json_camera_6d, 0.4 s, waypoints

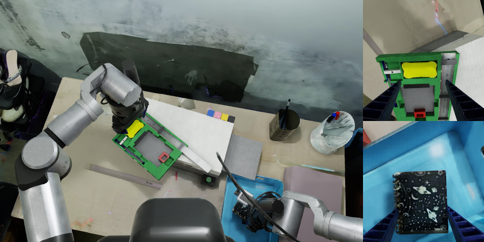R 257 327 1134, -21 22 95, 58 -76 30, 78. L -166 10 1100, 0 36 93, 66 -70 27, 79. Camera 1221, 2 -36 -93
{"right": {"position": [0.257, 0.327, 1.134], "rotation": [-0.786, -0.618, -0.033, 0.582, -0.755, 0.302], "gripper": 0.078}, "left": {"position": [-0.166, 0.010, 1.100], "rotation": [-0.749, -0.618, 0.241, 0.663, -0.698, 0.272], "gripper": 0.079}}

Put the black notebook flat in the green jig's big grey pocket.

{"right": {"position": [0.251, 0.305, 1.109], "rotation": [-0.789, -0.613, -0.041, 0.576, -0.761, 0.298], "gripper": 0.036}, "left": {"position": [-0.166, 0.010, 1.100], "rotation": [-0.749, -0.618, 0.241, 0.663, -0.698, 0.272], "gripper": 0.079}}
